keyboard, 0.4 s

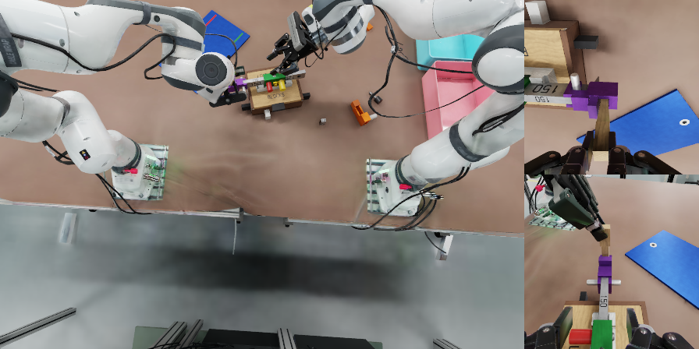R 37 833 590, -77 62 -15, -19 0 98, 57. L -121 833 550, 0 86 51, -98 11 -19, 16. Camera 1035, 0 98 22, 100 0 0

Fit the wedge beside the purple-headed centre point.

R> x1 L> d1 f9 w1 x16
